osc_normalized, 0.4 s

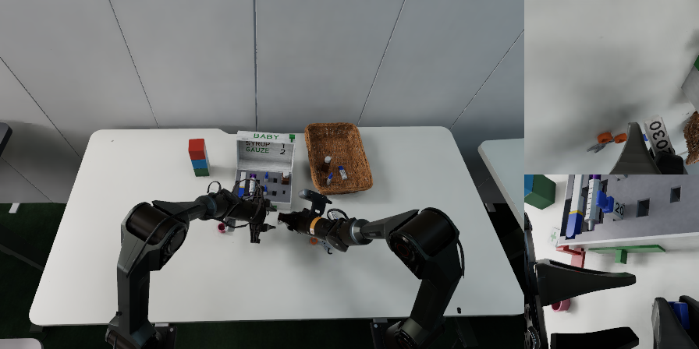R 334 -53 73, 53 52 -67, 2 -80 -60, 10. L 337 -3 66, 19 -59 -79, 94 -12 32, 45. Camera -89 43 963, 55 -2 -84, -2 -100 1

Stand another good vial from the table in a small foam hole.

[0.000, 0.000, 0.000, 0.000, 0.000, 0.000, 1.00, 0.001, 0.063, -0.006, 0.266, -0.325, -0.139, 0.07]
